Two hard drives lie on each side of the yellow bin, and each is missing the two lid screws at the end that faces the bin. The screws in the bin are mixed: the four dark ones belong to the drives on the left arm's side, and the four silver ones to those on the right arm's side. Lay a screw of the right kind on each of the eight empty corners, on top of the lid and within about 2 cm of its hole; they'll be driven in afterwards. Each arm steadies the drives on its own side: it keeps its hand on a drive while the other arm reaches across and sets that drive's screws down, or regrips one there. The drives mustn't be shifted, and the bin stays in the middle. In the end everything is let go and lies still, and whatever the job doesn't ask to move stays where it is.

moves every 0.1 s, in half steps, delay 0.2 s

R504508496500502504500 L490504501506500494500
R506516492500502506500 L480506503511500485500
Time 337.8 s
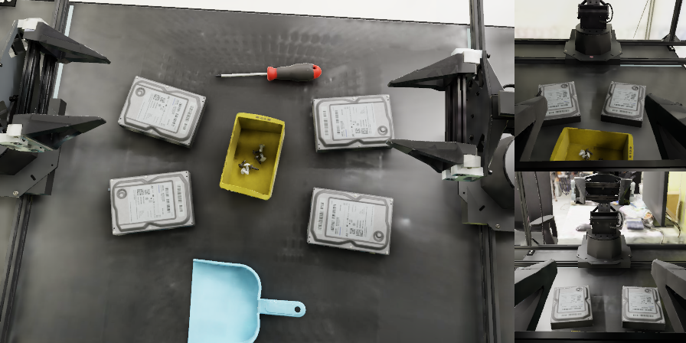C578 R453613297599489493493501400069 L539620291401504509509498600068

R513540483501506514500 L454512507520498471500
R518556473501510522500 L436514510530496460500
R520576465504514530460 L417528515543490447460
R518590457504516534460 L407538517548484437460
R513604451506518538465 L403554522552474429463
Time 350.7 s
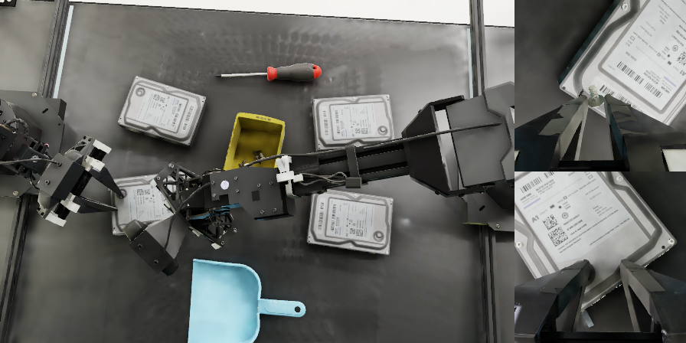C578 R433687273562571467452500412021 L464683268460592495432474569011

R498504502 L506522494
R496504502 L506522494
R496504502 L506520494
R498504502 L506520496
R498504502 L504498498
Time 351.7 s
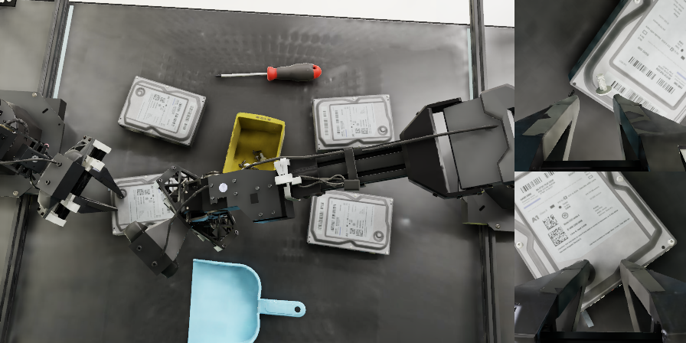C578 R433687273562571467452500412021 L468682268468595497435480573022

R498502500 L572452574492576470500
L583464589490586465500
L592474595490592461500
L598478592490592461500
L593488583490584463500
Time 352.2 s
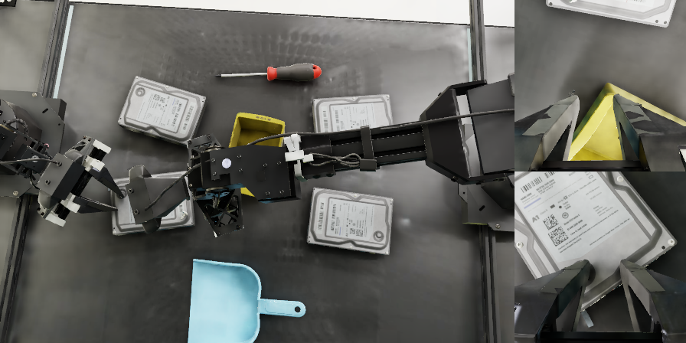C578 R433687273562571467453500412021 L483675280492600503484496599022

L584494573490574467500
L565508554492556474500
L549518543495542480500
L529522524497522490500
L519528513500510494500
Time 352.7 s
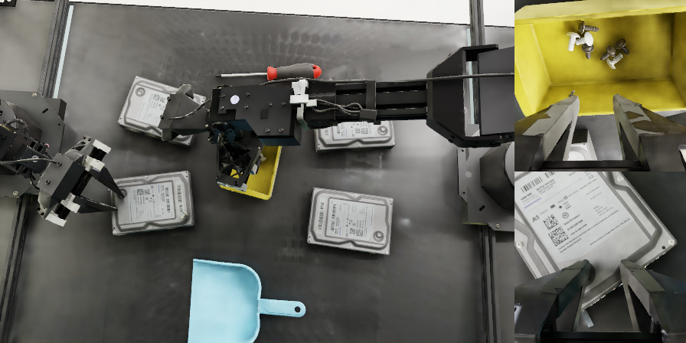C578 R433687273562571467453500412021 L497677294515599495535499594022

L510524507
L508516506
L510512505
L510510505
L508510506
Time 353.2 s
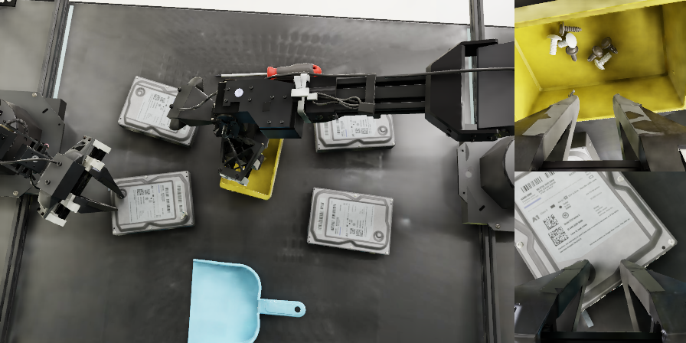C578 R433687273562571467453500412021 L498680294516599494538500592022

L508506506
L506504504
L504502504
hold
hold
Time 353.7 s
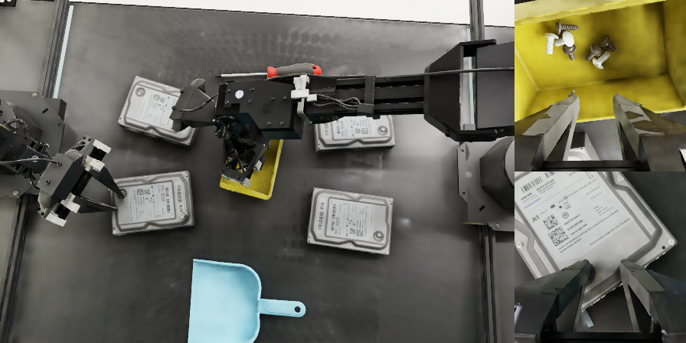C578 R433687273562571467453500412021 L499681294517598494539499592022

hold
hold
R498504500
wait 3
L500500500498500498500
L500500500498500494500
L500506500495500490500
L494506498493500490500
L494520498496500492500
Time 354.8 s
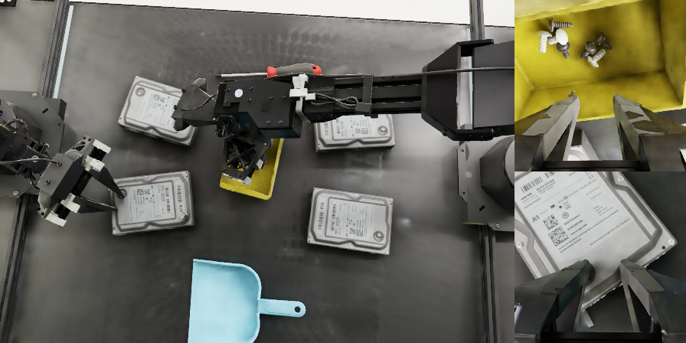C578 R433687273562571467453500412021 L500682295520598493539498592022

L492530500
L492538500
L490540499
L494534498
L498530498
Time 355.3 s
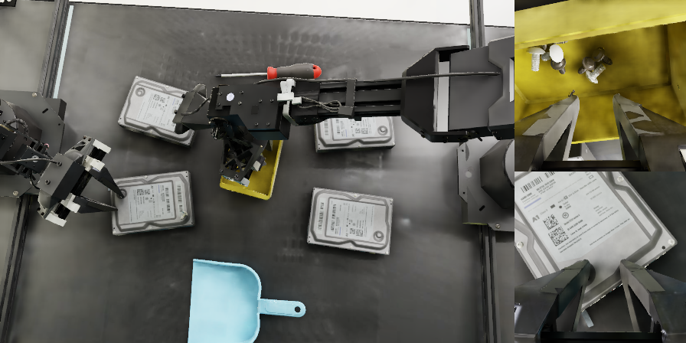C578 R433687273562571467453500412021 L500689295525596491540498592022

L500518498
L498508498
L500504498
L500504498
hold
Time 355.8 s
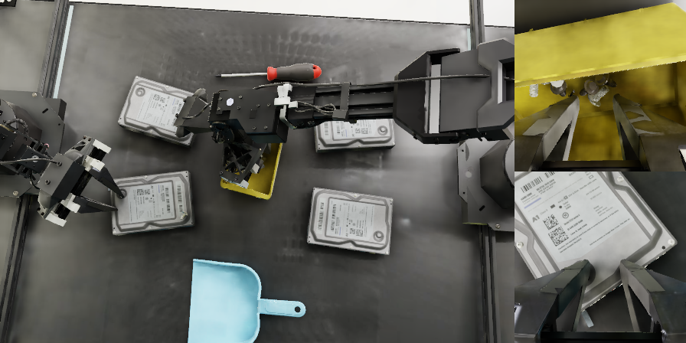C578 R433687273562571467453500412021 L500692295525597491540498592022

R496504502
hold
hold
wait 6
L500500500498500500477
L500500500500498500477
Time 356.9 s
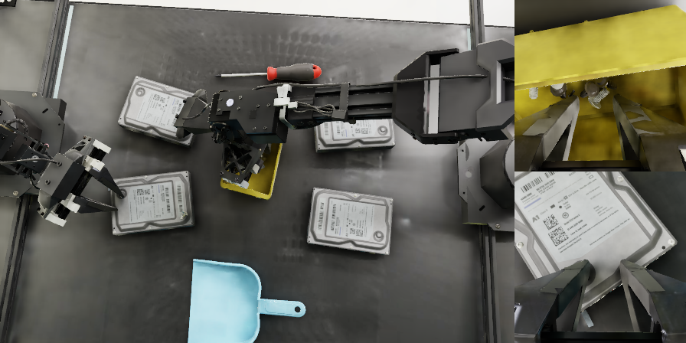C578 R433687273562571467453500412021 L500693295525596491539499592022

L500500500500500500490
L500500498500500500490
L500500500500500500490
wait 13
R498504502 L500480500
R496504502 L500460500
R496504502 L484424495500500508490
R496506502 L463392492503500520490
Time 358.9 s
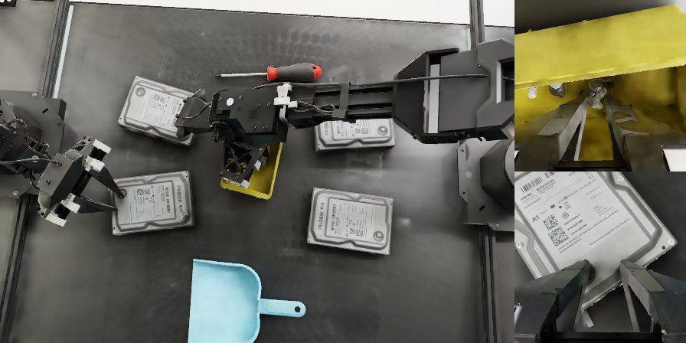C578 R433687273562571467453500412021 L501692295527596490539498592010

R496506502 L423380482506502542490
R496506502 L396388468507502556490
R496504502 L371424457510502570490
R496504502 L359448454511500578490
R496504502 L363476456510500576490
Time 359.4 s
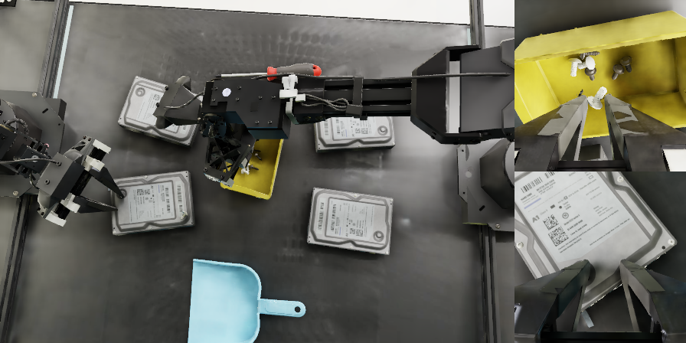C578 R433687273562571467453500412021 L489679292507600493540503592010

R496506502 L378494461510502568490
R496506502 L412512471507502550490
R496504502 L441530479506500534490
R496504502 L471540490503500516490
R496506502 L488536493502498506490
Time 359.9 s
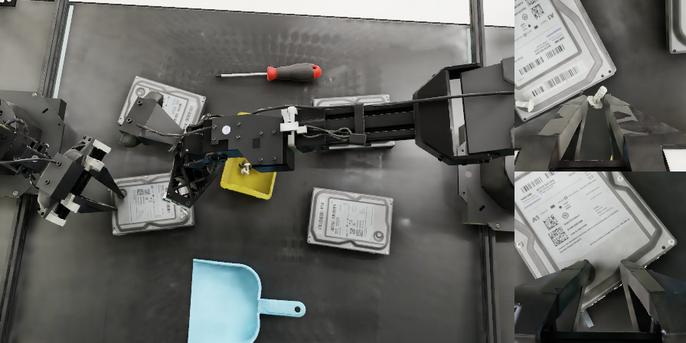C578 R433687273562571467453500412021 L464680285460592500536516592010

R496504502 L496522494
R496504502 L496508494
R496506502 L496500492
R496506502 L496496494
R496504502 L498498494
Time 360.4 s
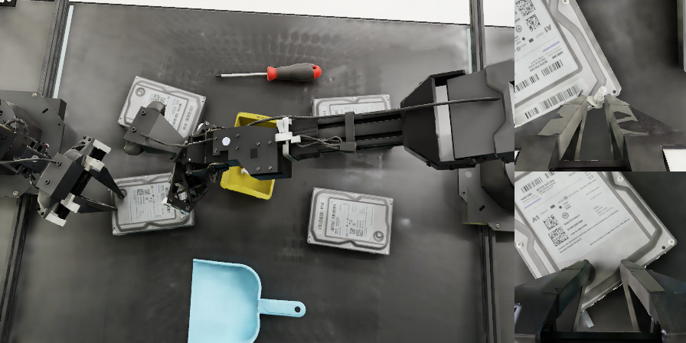C578 R433687273562571467453500412021 L463685285458591501536516592010

R496504502 L498498494
R496504502 L498496494
R496506502 L498498496
R496506502 L498498498
R496504502
R496504502
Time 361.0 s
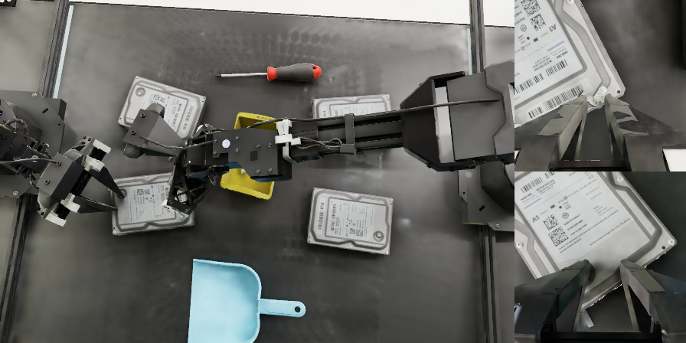C578 R433687273562571467453500412021 L463685284458591501535515592010

R496506502
R496506502
R496504502
R496506502
R496506502 L500502502
R496504502 L500506500
R496504502 L500508502
R496504502 L502510500
R496504502 L502506500500502500514
R496504502 L502506498500500500512
R496506502 L502504498500500500510
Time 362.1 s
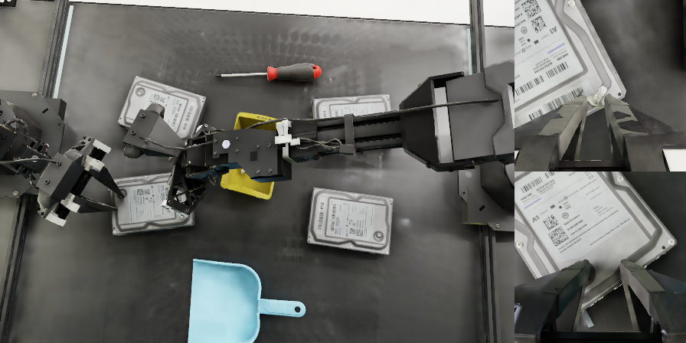C578 R433687273562571467453500412021 L462685284457590501535516592011

R496506502 L502504498
R496504502
R496504502
R496506502 L502484498
R496506502 L502466500
R496504502 L508438502502488500500
R496504502 L510412503504476502500
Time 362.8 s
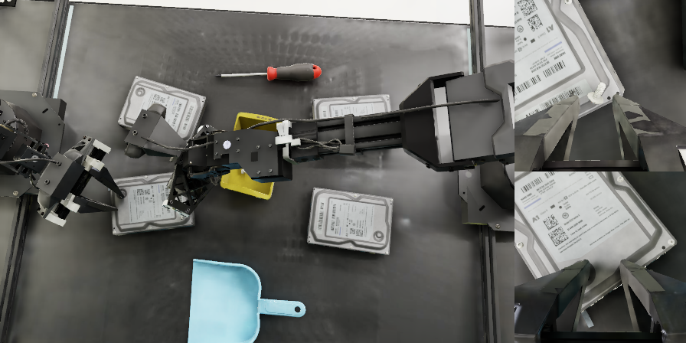C578 R433687273562571467453500412021 L463686284459591501536515592021

R496504502 L520406507510456505500
R496502502 L531424512512442507500
R496488502 L545448519516428505500
R496470502 L557464523518420503500
R501456512502494502500 L563472522520412503500
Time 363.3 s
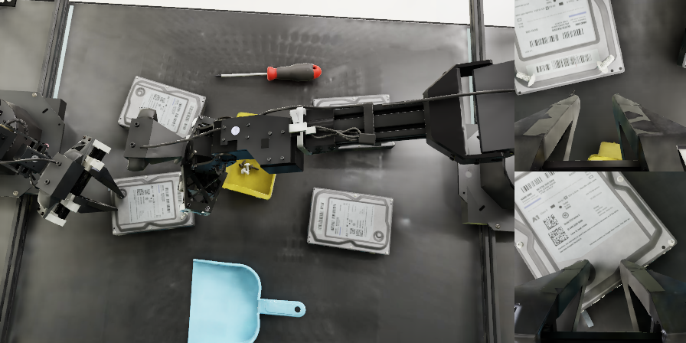C578 R432687274562571467453500412021 L469677283461592494503508600021

R513444519500490498500 L567472520520408501500
R527452556498470494500 L567474518520410501500
R535464590498454494500 L565476518520412501500
R544474628500438494500 L557484517516422501500
R543480648500432494500 L551494515514432501500
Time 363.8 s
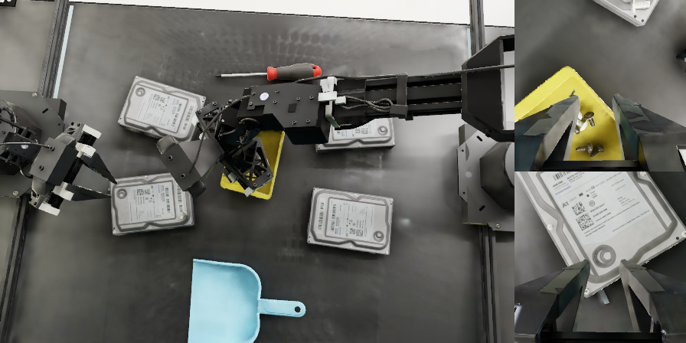C578 R433681283564574478467500405021 L485676288472594483430492571021

R543482654500430494500 L539508512510452501500
R545482652500432494500 L529518508508468502500
R544490628500444494500 L514520505502484502500
R540500604502456492500 L506518504
R532504560502476492500 L502512504
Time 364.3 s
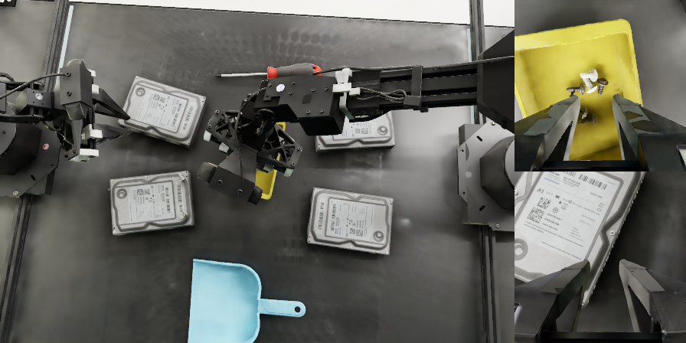C578 R439681314565575514521501402021 L492680290479596481408487538021

R526502533504488492500 L502508506
R523494513504498492500 L504506506
R520488507504500494500 L504508504
R518484505502502494500 L504506504
R518482503502502494500 L504504504
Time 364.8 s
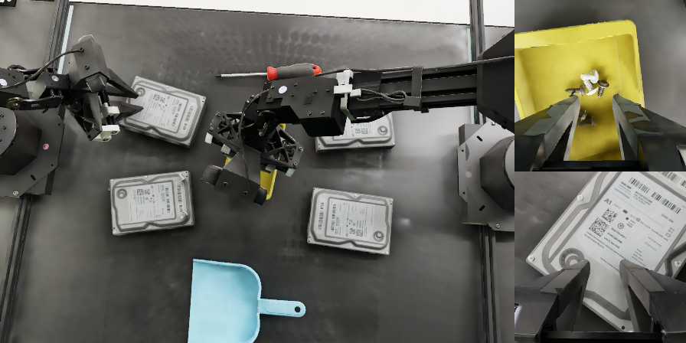C578 R441685321563575521531501405021 L492680290477596481408486537021

R518482505504502494500 L504506504
R518482505504500494500 L504504502
R514486503502500494500 L502504502
R510492499
R506494500
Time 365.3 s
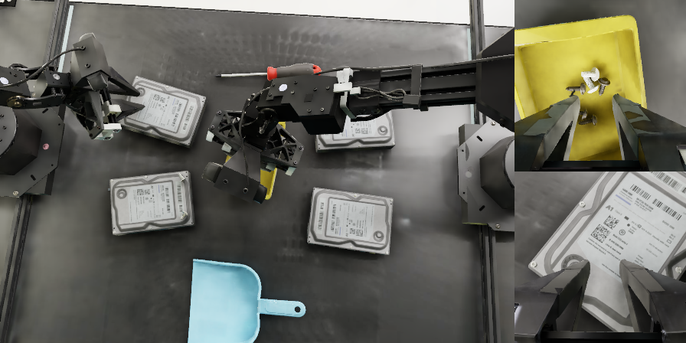C578 R442683322564574522532501405021 L493681290478596481409487538021

R504496500
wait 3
R498502498 L498498494
R496506498 L493500490
R488512497 L491506482500498500500
R482518495 L487510477
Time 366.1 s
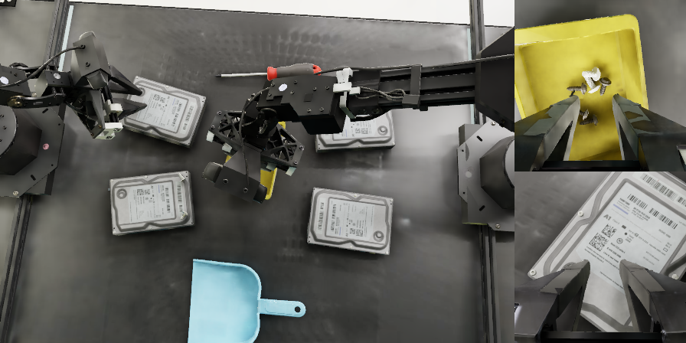C578 R443682322565572522531501405021 L493681290478596481409487538021

R473526492 L487520477
R473528492 L489530479502496502500
R476524493 L491536486
R478520493 L493540490
R482516495 L497536490
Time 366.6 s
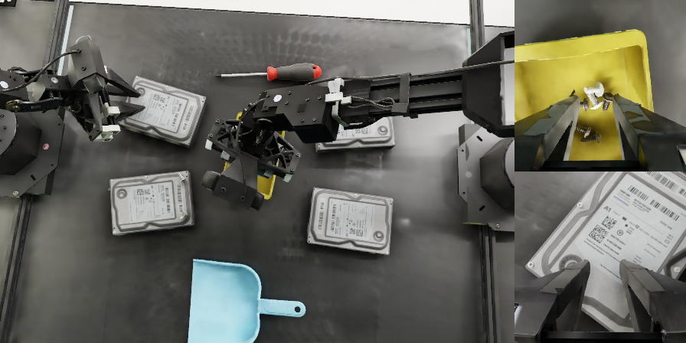C578 R441684321566571522531501405021 L492686288479596481408487538021

R484514497 L501530490
R486512497 L501518490
R486512497 L501508490
R486512497 L501504490
R486512497 L501502490
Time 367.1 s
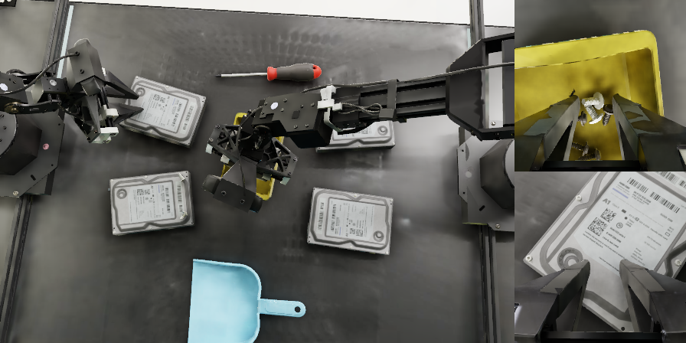C578 R441685321567571522531501405021 L491692288478596481408487538021

R492508498 L501502490
R494504500 L501502490
R496502500 L502502492
L502500492
L500500496
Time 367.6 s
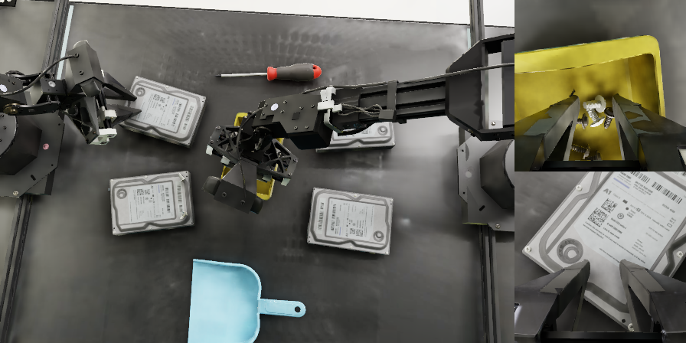C578 R439687320565573522531501405021 L491692287478596481408487537021

hold
hold
L500500498500500500478
L500500498498500498478
L500500500500500498488
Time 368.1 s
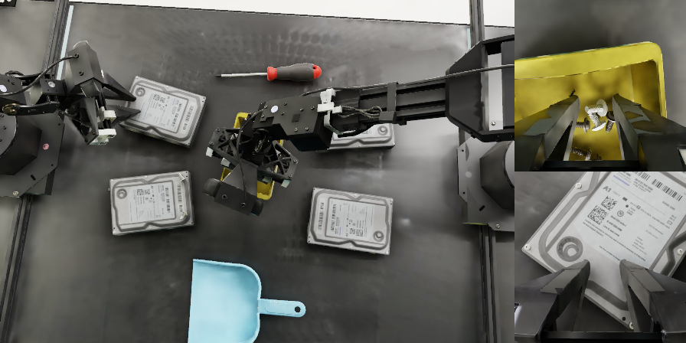C578 R439687320565573522531501405021 L491692287478596481408487537017

L498500504500500500488
L496496504500500502488
L496496504
L498498504
L498496504
L498498504
L496496502
hold
R500502500 L500480500
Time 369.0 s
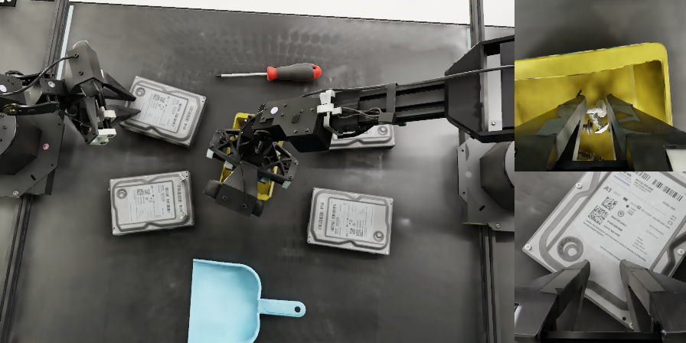C578 R439687320565573522531501405021 L491692286479596480408487536012

L502458500
R498502498 L490424509500510504490
R496504498 L473392518502518508490
R498504498 L440388538503536514490
L417402553505550518490
L396440568505562522490
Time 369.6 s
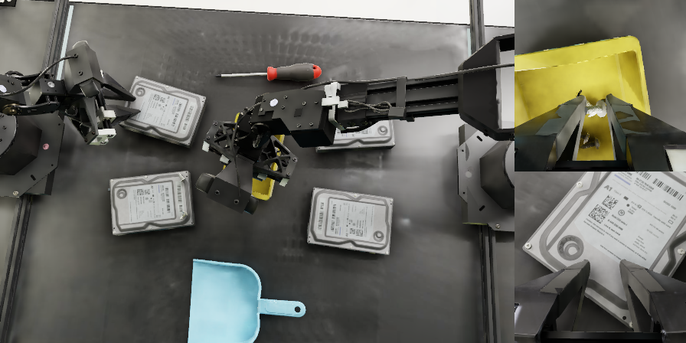C578 R439687320565573522531501405021 L489683288478596482411488543012

L388476575505566522490
L398516568505558520490
L407532560505552518490
L438540540505532512490
L461540522504516508490
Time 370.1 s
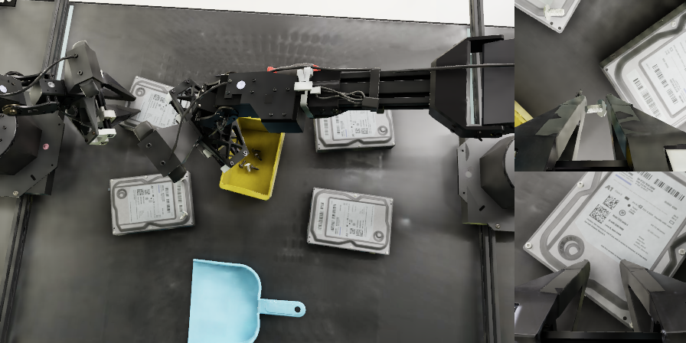C578 R439687320565572522532500405021 L467677301460592501445475580012

L481530513502506506490
L488520505
L492506504
L496500502
hold
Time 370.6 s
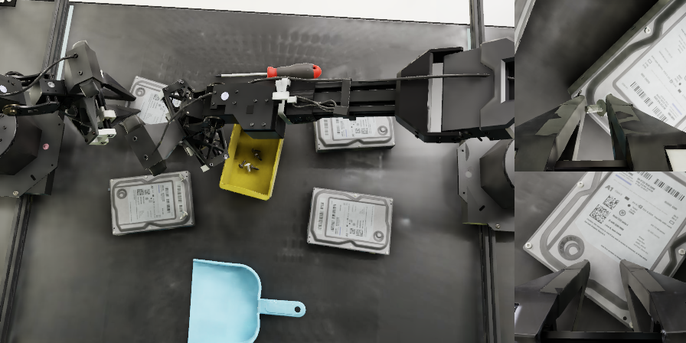C578 R439687320565572522532500405021 L462685304458590505451472583012

hold
R498502498
R498502498
R498502498
R496504498
R496504498
R496504498
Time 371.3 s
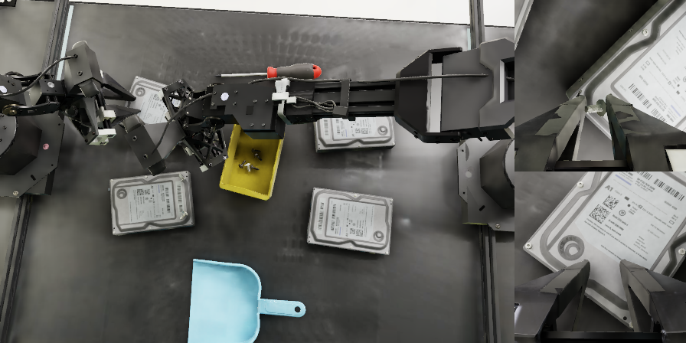C578 R439687320566572522532501405021 L462685304457590505452472583012

hold
hold
R498504500
R498502500
hold
hold
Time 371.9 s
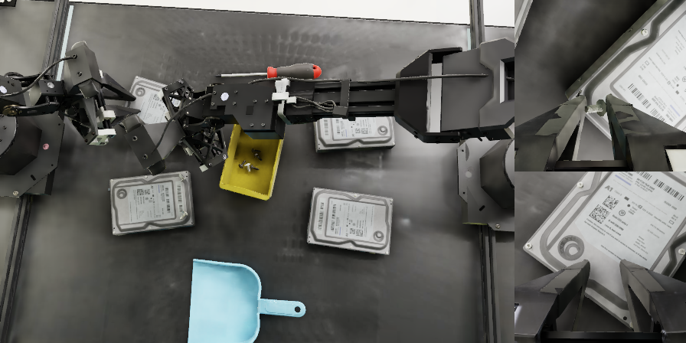C578 R439687320566572522531501405021 L462685304457590505452472583012

hold
R496504500
R496504500
R494506498
R494506498
R494506498
R494506498
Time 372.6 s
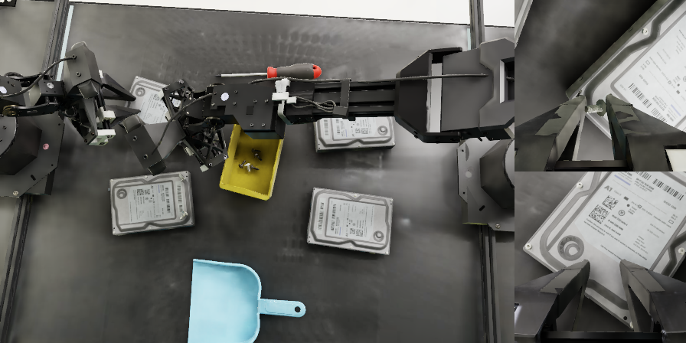C578 R439687320566571522531501405021 L462685304457590505452472583012

R496506498
R496506498
R496506500
R494506498
R494506498
R496506500
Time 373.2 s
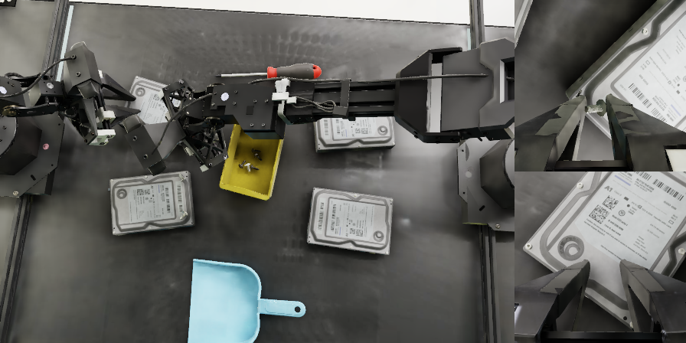C578 R439687320567571522531501405021 L462685304457590505452472583012

R494506498
R496506498
R496504500
R494504498
R496504498 L498504502
R494506498 L496508504
R496504500 L494510506
R494506498 L496510506
R496504498 L496510504500500500514
R496504498 L496510502500500500512
R494506498 L496510502500500498509
R494506498 L496510502
R494506498 L496508502
R496504500 L496504502
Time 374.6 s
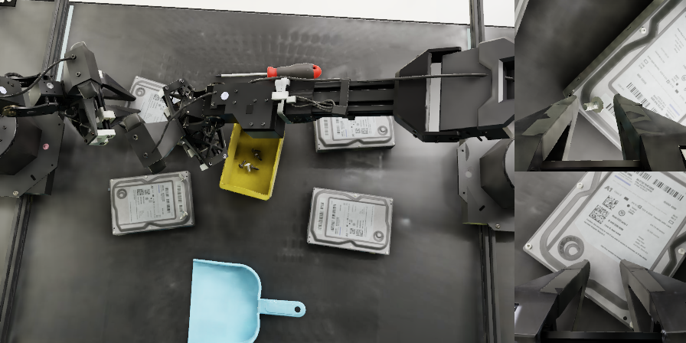C578 R439687320567571522531501405021 L462685305457590505452472583023

R494506498 L498486500
R494506498 L500466502
R494506498 L512442495496514498500
R494506498 L521418489492526498500
R496504498 L541414478486548499500
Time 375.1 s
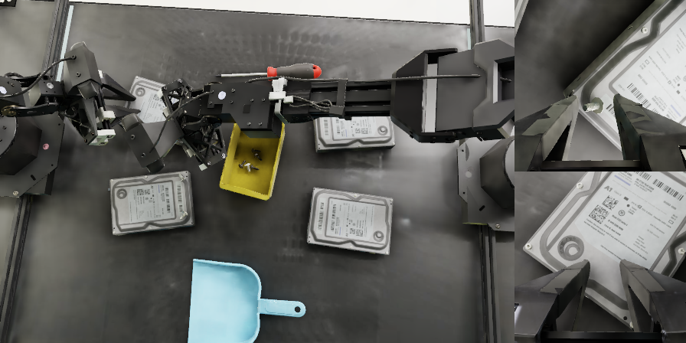C578 R439687320567571522531501405021 L462685305460591505452474584023

R496504500 L558430467482564497500
R496504500 L577460451475576491500
L589476443473582490500
R496504500 L593482446473584488500
R496504500 L593484448473584488500
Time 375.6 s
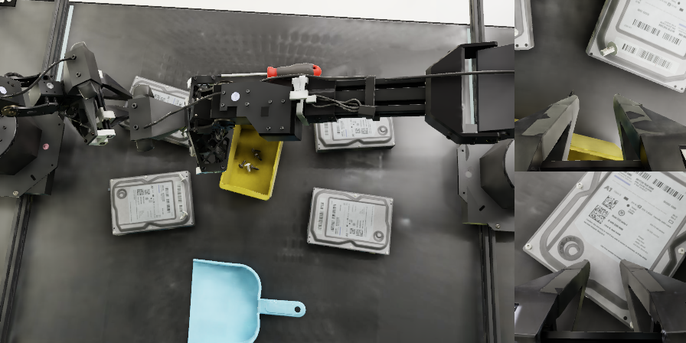C578 R439687320567571522531501405021 L475676299470595510504491600023

R496504500 L584496455475574489500
R496504500 L574508460477564491500
R496504498 L552520471486542495500
R496504500 L535528478492524496500
R496504500 L517524485498510498500
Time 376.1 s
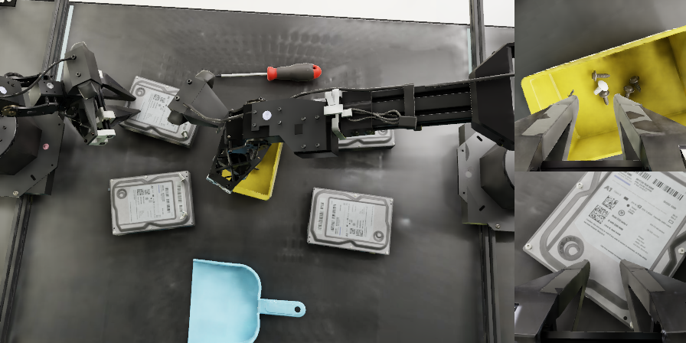C578 R439687320567571522531501405021 L490677292482598507555504584023

R496504500 L509518489
R496504500 L508512492
R494504500 L508510492
R496504500 L508508494
R496504500 L508508494
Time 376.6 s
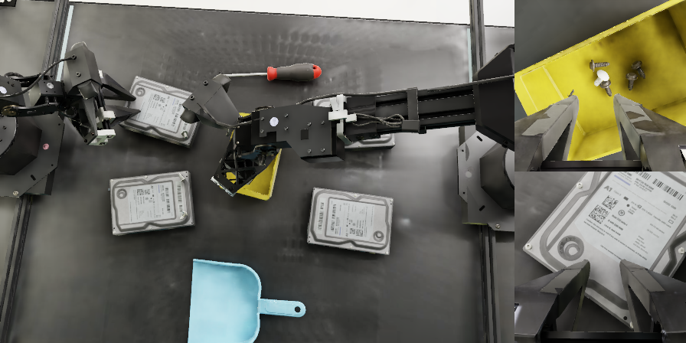C578 R439687320566571522530501405021 L492680291483598506562506578023

R498502500 L508506494
R498502500 L508506494
R496504500 L508506492
R496504498 L506504496
hold
R496504500
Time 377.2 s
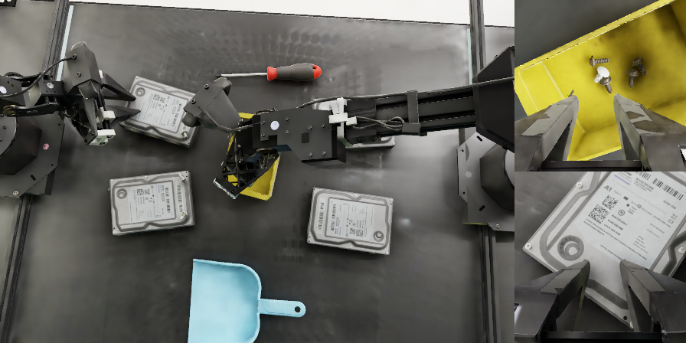C578 R439687320566572522531501405021 L493681290484598506561505579023

R496504500
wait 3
L498498502500494498500
L498500502500488494500
L494502504501482488500
L488506509501478486500
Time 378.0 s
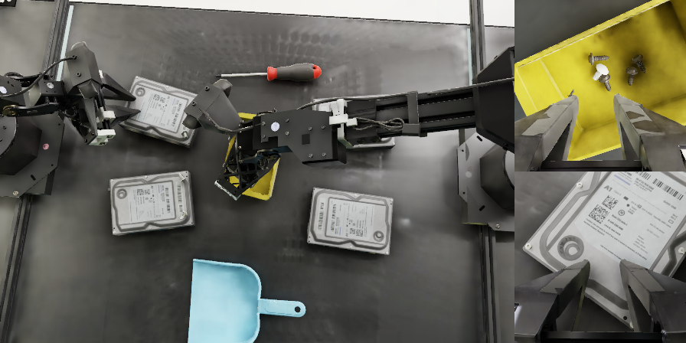C578 R439687320566572522531501405021 L494681290485599506558504581023

L489518511501480486500
L490530509499484488500
R496504500 L492540508500492494500
L492544508
L492542506
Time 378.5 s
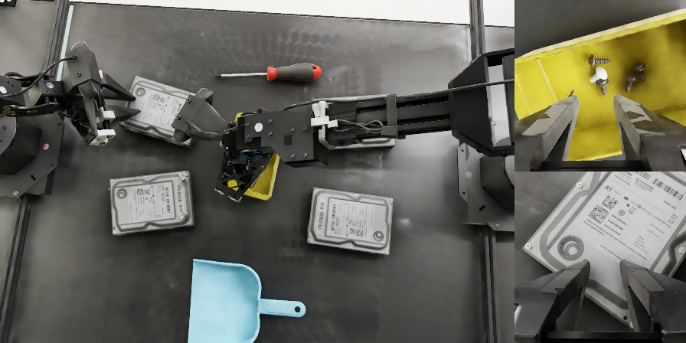C578 R439687320566572522531501405021 L493685290494600505546498589023

L498544508
R496504500 L500530508
L502522508
L502512506
R496504498 L502508508
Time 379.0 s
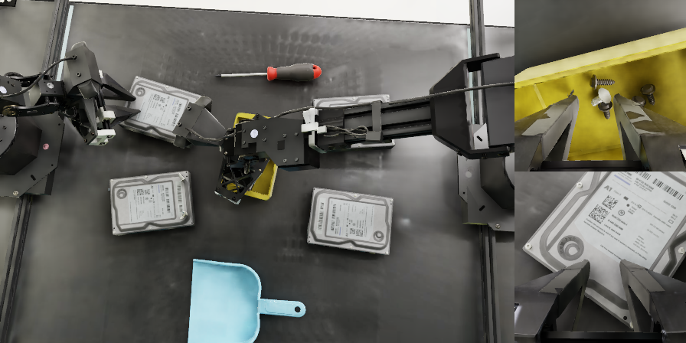C578 R439687320566572522531501405021 L492691290493600505546499589023

L502508508
L502508506
R496504500 L502506506
L502504504
hold
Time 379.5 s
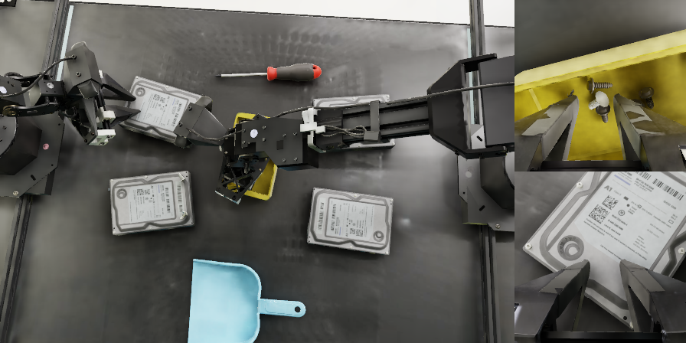C578 R439687320566572522531501405021 L492692291493600505546499589023

hold
R496504500
hold
L500500498500500500477
L500500500500500500477
L500500500500500500488
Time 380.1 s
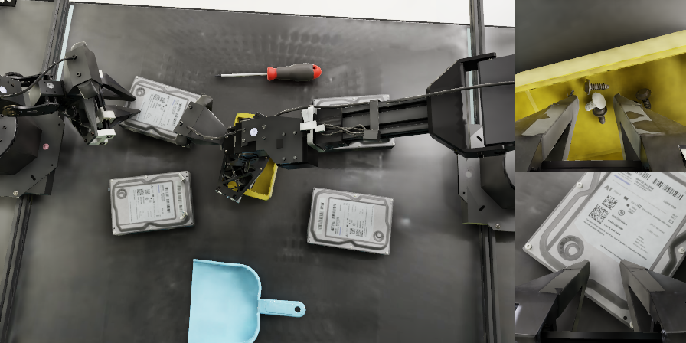C578 R439687320566572522531501405021 L492692291493600505546499589018

R496504500 L500502500500500500488
L500500500500500500488
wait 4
R496504500
hold
L502480498
R496504500 L504462498
R496504500 L493424510500500506490
R496506500 L481390521501500512490
R494506498 L451382555503500524490
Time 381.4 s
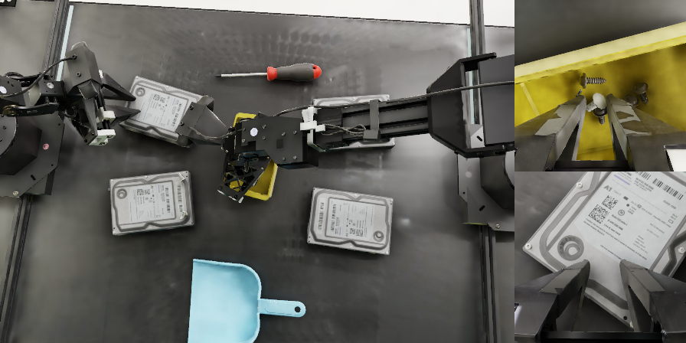C578 R439687320566572522531501405021 L494691291497600505546497589013

R494506498 L433390580504502530490
R496504500 L416424603506502536490
R494506498 L406450614508502540490
R494506498 L406484610508502538490
R494506498 L414512603506502534490
